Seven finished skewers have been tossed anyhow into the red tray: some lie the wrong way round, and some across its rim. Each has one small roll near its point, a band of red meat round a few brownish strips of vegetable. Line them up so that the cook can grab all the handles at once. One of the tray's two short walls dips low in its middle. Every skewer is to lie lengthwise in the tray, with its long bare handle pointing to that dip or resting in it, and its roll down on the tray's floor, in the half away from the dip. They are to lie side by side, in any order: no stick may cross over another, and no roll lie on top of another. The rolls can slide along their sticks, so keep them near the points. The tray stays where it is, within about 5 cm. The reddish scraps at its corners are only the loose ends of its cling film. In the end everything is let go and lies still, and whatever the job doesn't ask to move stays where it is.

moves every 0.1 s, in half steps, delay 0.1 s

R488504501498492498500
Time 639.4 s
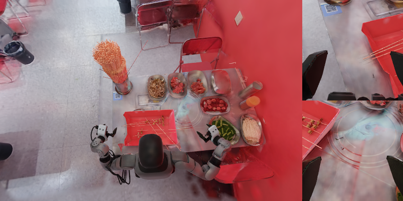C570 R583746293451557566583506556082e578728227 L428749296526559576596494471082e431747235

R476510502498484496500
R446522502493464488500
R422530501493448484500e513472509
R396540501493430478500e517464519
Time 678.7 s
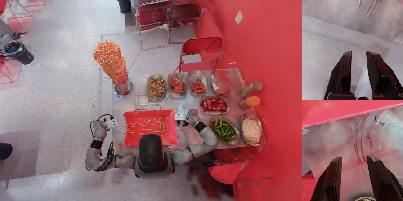C570 R556757303488599488515514598030e575696269 L424753293503600508535506407018e422705243

hold
hold
hold
hold
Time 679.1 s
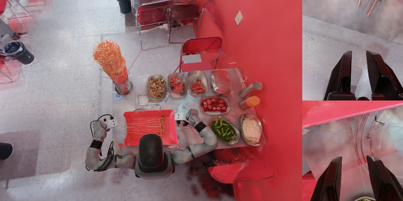C570 R556757303488599488515514598030e575696269 L424753293503600508535506407018e422705243

done
